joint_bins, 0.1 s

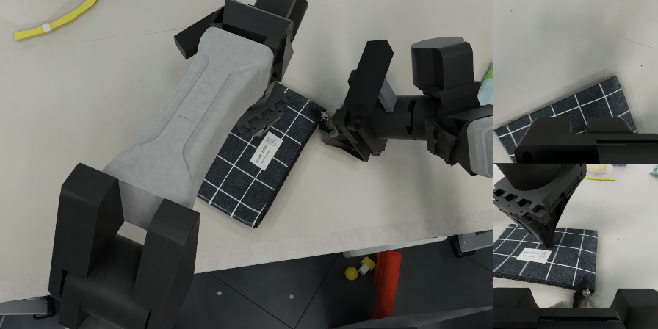R joints 3 101 44 6 -40 -37, 364 -143 12, 45 67 -59, 82 -57 -1, 35. L joints -35 135 116 -63 -9 -57, 379 -28 34, 21 5 -98, 39 -92 4, 0. Camera 113 47 687, 32 -7 -95, -21 -98 0

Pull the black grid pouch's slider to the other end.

128 129 128 127 129 128 116 128 128 127 129 128 128 0
